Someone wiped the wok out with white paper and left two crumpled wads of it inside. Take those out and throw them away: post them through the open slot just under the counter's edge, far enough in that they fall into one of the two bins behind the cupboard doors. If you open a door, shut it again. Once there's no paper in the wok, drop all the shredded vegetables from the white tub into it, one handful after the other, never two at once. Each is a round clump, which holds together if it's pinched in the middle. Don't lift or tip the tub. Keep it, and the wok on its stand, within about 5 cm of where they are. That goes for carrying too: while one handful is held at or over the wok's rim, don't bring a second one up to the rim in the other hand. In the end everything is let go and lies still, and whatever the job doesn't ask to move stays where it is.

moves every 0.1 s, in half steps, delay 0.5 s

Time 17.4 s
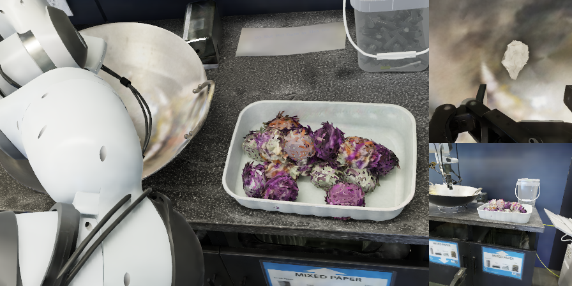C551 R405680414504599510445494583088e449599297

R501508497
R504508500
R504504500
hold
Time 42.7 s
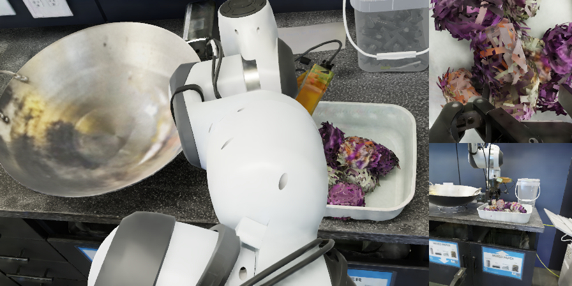C551 R487702398501600500450500414078e482596285

R501506508501500502460
R503502503501500502460
R502498499500500500460
R501496497500500500460
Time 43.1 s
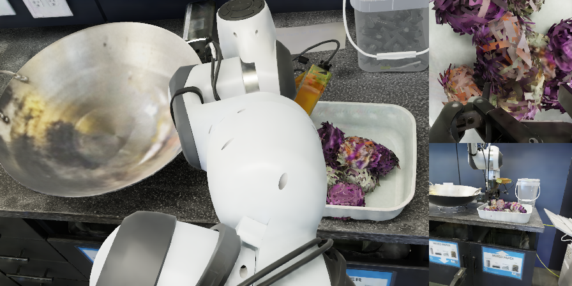C551 R486703399501600501450502413078e482597285

R498496496500500500460
R498498496500500500460
R498498496500500500460
R498498496500500500460
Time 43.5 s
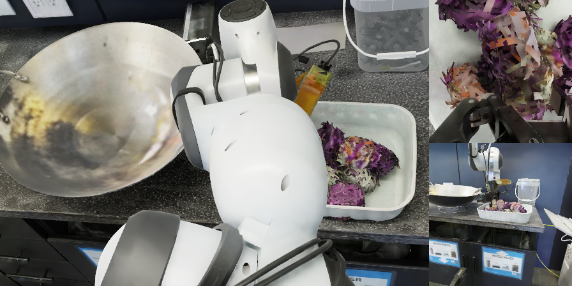C551 R486704401501600502449502414051e482599286

R498498496
R498498496
R498498496
R498498496
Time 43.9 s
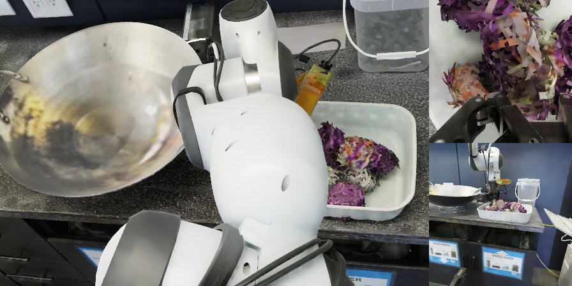C551 R486704401501600502449502414045e482599286

R498498496
R498498496
R498498496
R498498496
R498498496
R498498496
R500498496
R500498496
R501498497
R503498497
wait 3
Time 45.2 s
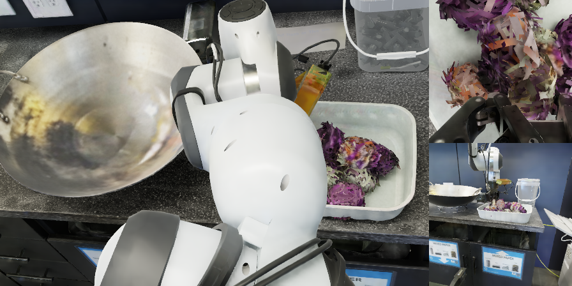C551 R486704401501600502450502414044e482599286

hold
hold
hold
hold
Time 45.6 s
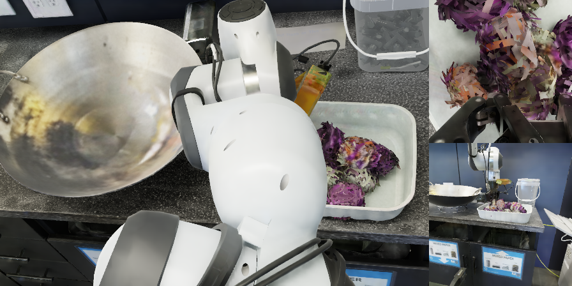C551 R486704401501600502449502414044e482598286

R497476499
R495454498
R484412487501502502490
R472378473499504503490
R446360447499512503490
R423354428500516504490
R394374414502522504490
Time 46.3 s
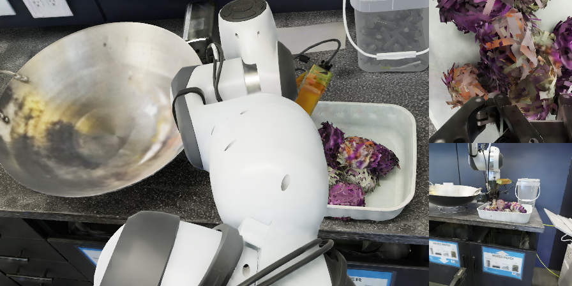C551 R486702401501600503449503414044e482597285

R375398406503526503490
R355432419506530504490
R344458434509532505490
R339488466511534506490
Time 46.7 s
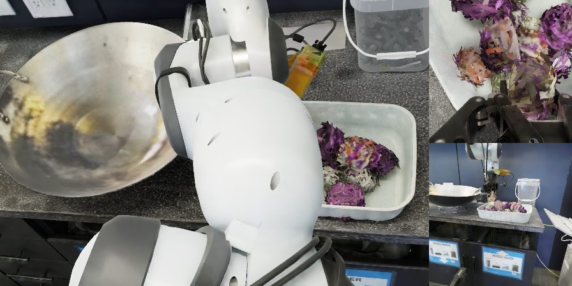C551 R481686401498600507446505416044e481589280

R338506495514534507490e430468492
R342522532514534507490e440500529
R345532559515534509490
R358542591516534508490
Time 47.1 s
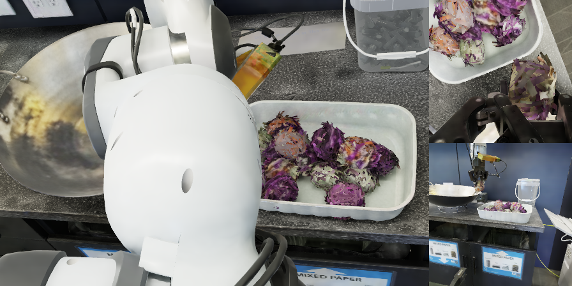C551 R461671391496599510436505424044e474573270

R369554614516532508490
R381568637515530509490
R389580656513526510490
R400592668510520509490
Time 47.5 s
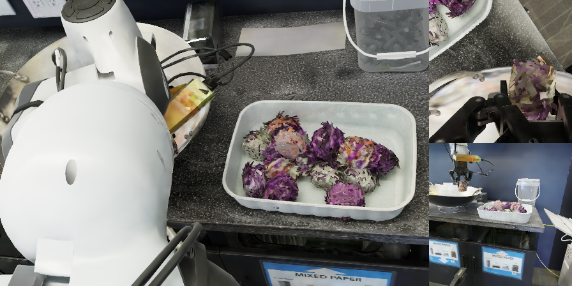C551 R436672388495599516423506437044e465568268

R411600673507516506490
R432600651504510505490
R452598625503508501490
R477572587
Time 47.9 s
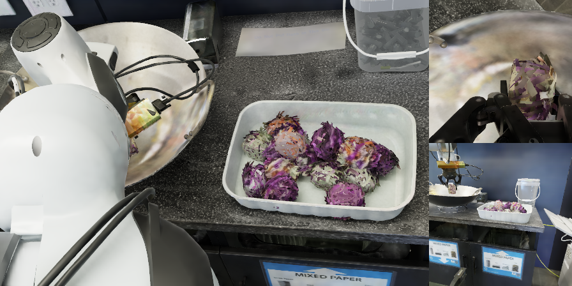C551 R416679398495597525413508451044e457575278

R492544559498504494490
R501522539498502494535
R502508527497500493535
R499506520497500493535
